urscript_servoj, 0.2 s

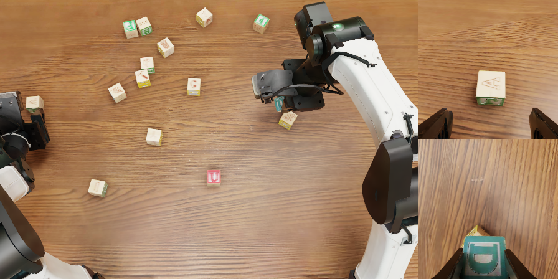R joints 13 119 102 -70 -14 -87, 395 -119 108, 1 24 -97, 98 18 6, 29. L joints 35 102 39 27 22 16, 385 442 60, 83 11 -55, 14 -99 0, 55. Camera 33 48 892, 33 -1 -94, 0 -100 1
servoj([0.2196, 2.0789, 1.7776, -1.2158, -0.2425, -1.5157]) # right
rq_move(180) # right
servoj([0.6155, 1.7822, 0.6777, 0.4677, 0.3849, 0.2817]) # left
rq_move(113) # left

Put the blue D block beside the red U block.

servoj([0.2069, 1.9673, 1.5354, -1.0827, -0.5217, -1.4652]) # right
rq_move(255) # right
servoj([0.6224, 1.7806, 0.6807, 0.4708, 0.4062, 0.2944]) # left
rq_move(115) # left
